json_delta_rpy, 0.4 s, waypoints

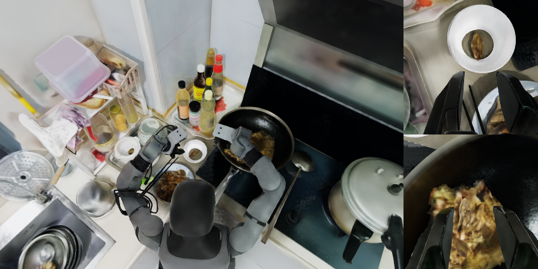R 390 -111 176, 44 12 -89, 86 -34 38, 35. L 365 96 116, 35 -47 -81, -79 -61 0, 31. Camera -115 -16 1017, 53 3 -85, 7 -100 1

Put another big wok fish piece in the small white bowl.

{"right": {"position": {"x": -2.9, "y": -47.6, "z": -43.1}, "rotation": {"roll": 3.5, "pitch": 6.7, "yaw": -14.2}, "grip": 0.54}, "left": {"position": {"x": 29.7, "y": -45.1, "z": -58.8}, "rotation": {"roll": 7.4, "pitch": 6.4, "yaw": -5.9}, "grip": 0.54}}
